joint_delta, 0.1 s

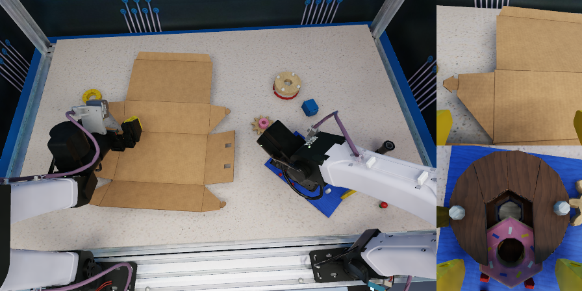R joints 37 84 44 -44 24 76, 233 -205 40, 34 -25 -91, -62 -78 -1, 69. L joints 2 89 21 46 12 -4, 378 262 82, 90 -23 -37, -19 -97 14, 93. Camera -1 6 696, 42 -1 -91, -5 -100 -1

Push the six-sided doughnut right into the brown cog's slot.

R505503502494497504501
